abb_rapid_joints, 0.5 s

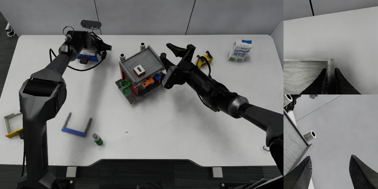R joints 26 97 -49 -19 -37 -51, 425 -60 235, 79 60 -15, 39 -30 87, 47. L joints -9 135 -109 -5 36 8, 578 210 59, 50 -12 -86, -19 -98 3, 7. Camera -14 16 840, 43 1 -90, 2 -100 0
T_ROB_R: MoveAbsJ [25.8,97.1,-49.4,-18.7,-37.2,-50.5], vmax, fine, tool0;
T_ROB_R: g_MoveTo 47.5;
T_ROB_L: MoveAbsJ [-8.9,134.6,-109.1,-4.7,36.4,8.4], vmax, fine, tool0;
T_ROB_L: g_MoveTo 6.7;

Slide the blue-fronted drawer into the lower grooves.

T_ROB_R: MoveAbsJ [34.5,89.9,-48.7,-23.8,-22.1,-32.9], vmax, fine, tool0;
T_ROB_R: g_MoveTo 48.1;
T_ROB_L: MoveAbsJ [-12.4,132.0,-115.9,-5.5,38.7,-0.7], vmax, fine, tool0;
T_ROB_L: g_MoveTo 0.0;
